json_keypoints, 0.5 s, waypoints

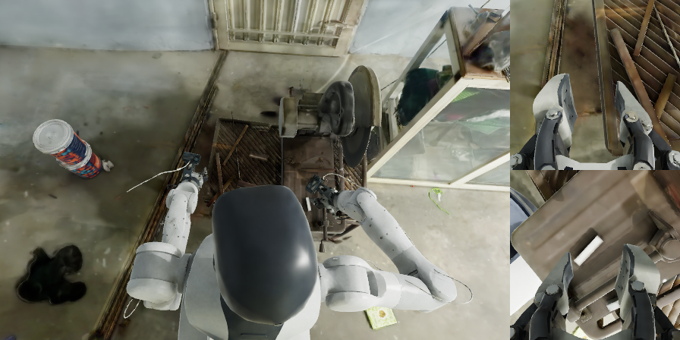R 347 -242 149, 34 48 -81, 82 -57 0, 45. L 451 254 119, 79 -8 -61, -12 -99 -2, 42. Camera -25 8 1343, 37 0 -93, 6 -100 2
{"right": {"points": [306.4, -299.1, 246.6, 320.1, -223.0, 149.2, 373.8, -260.5, 149.5]}, "left": {"points": [356.1, 264.3, 191.2, 447.5, 223.9, 118.0, 454.6, 284.9, 119.0]}}

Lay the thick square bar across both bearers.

{"right": {"points": [306.3, -299.3, 246.6, 319.6, -222.9, 149.2, 374.1, -261.0, 149.5]}, "left": {"points": [374.8, 208.3, 198.5, 453.5, 176.4, 108.5, 453.9, 236.2, 107.6]}}
